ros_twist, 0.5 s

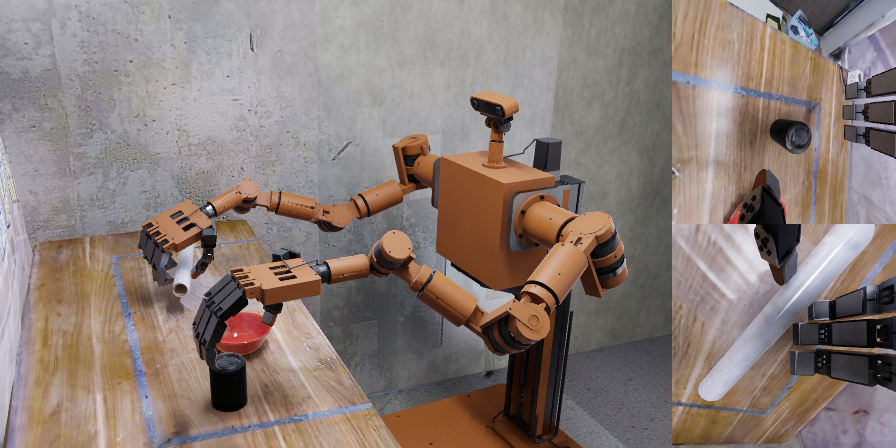R 820 -319 86, -25 -33 -91, -83 55 3, 21, tips -137 -50 132, -147 -105 126, -98 -108 113, -70 -128 104. L 781 228 171, -10 -14 -98, 69 70 -17, 121, tips -132 38 143, -217 178 106, -191 209 105, -162 233 93. Base. Camera 1183 1525 899, -39 -86 -34, -91 41 0

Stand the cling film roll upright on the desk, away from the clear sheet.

right_twist: {linear: {x: -0.003, y: -0.027, z: 0.019}, angular: {x: 0.13, y: -0.10, z: -0.06}}
right_gripper: {position: 0.019}
right_thumb: {thumb_x: 0.000, thumb_y: 0.000, thumb_z: 0.000}
right_index: {index_x: 0.000, index_y: 0.000, index_z: 0.000}
right_middle: {middle_x: 0.000, middle_y: 0.000, middle_z: 0.000}
right_ring: {ring_x: 0.000, ring_y: 0.000, ring_z: 0.000}
left_twist: {linear: {x: 0.000, y: 0.000, z: -0.002}, angular: {x: 0.00, y: 0.00, z: 0.00}}
left_gripper: {position: 0.121}
left_thumb: {thumb_x: 0.000, thumb_y: 0.000, thumb_z: 0.000}
left_index: {index_x: 0.000, index_y: 0.000, index_z: 0.000}
left_middle: {middle_x: 0.000, middle_y: 0.000, middle_z: 0.000}
left_ring: {ring_x: 0.000, ring_y: 0.000, ring_z: 0.000}
cmd_vel: {linear: {x: 0.000, y: 0.000}, angular: {z: 0.004}}
